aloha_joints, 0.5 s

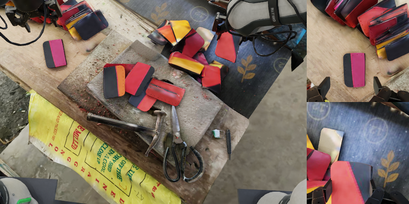R joints -13 17 27 -129 -10 144 33, 528 -245 116, 1 3 -100, -21 -98 -3, 67. L joints 20 13 -23 -131 8 143 -28, 528 349 125, 0 0 -100, 30 -95 0, 81. Camera -1 1 876, 37 -2 -93, 5 -100 4
[0.346, 0.229, -0.406, -2.293, 0.141, 2.496, -0.482, 0.91, -0.229, 0.293, 0.470, -2.250, -0.170, 2.519, 0.569, 0.75]

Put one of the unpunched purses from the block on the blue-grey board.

[0.346, 0.229, -0.406, -2.293, 0.141, 2.496, -0.482, 0.91, -0.226, 0.471, 0.366, -2.097, -0.274, 2.515, 0.523, 0.49]
